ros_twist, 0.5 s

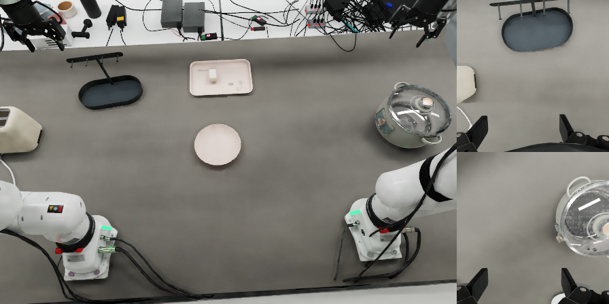R 508 -617 399, -15 13 -98, -48 -88 -4, 89. L 506 556 440, -6 2 -100, 1 -100 -2, 88. Camera -202 19 1081, 44 -2 -90, -6 -100 -1

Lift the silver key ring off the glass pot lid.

right_twist: {linear: {x: -0.072, y: -0.101, z: -0.104}, angular: {x: 0.22, y: 0.19, z: -0.84}}
right_gripper: {position: 0.089}
left_twist: {linear: {x: 0.000, y: 0.000, z: 0.000}, angular: {x: 0.00, y: 0.00, z: 0.00}}
left_gripper: {position: 0.088}
